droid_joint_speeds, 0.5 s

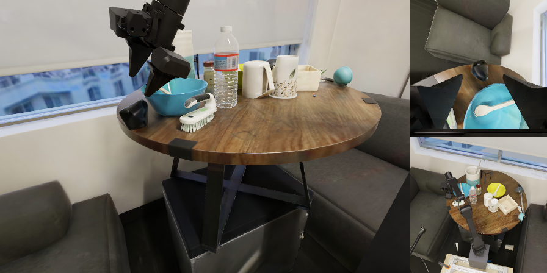R joints 36 139 130 -51 -9 -57, 460 368 103, 31 42 -86, 94 2 35, 77. Camera 40 492 186, 74 -49 -46, -57 -82 -4

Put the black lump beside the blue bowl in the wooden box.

[0.01, 0.09, -0.04, 0.16, 0.01, -0.06, 0.23]
